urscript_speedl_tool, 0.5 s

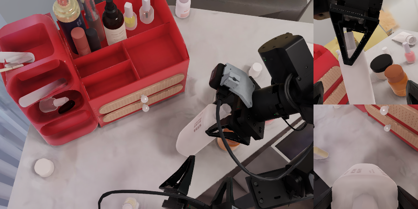R 114 663 217, -72 69 -2, 26 29 92, 63. L 96 666 111, 39 2 92, 80 49 -35, 88. Camera 829, 0 94 35, 100 0 0

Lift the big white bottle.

speedl(in_tool([-0.045, -0.094, 0.004, -0.06, 0.16, 0.03]), a=5) # right
rq_move(198) # right
speedl(in_tool([0.000, 0.000, 0.000, 0.00, 0.00, 0.00]), a=5) # left
rq_move(24) # left
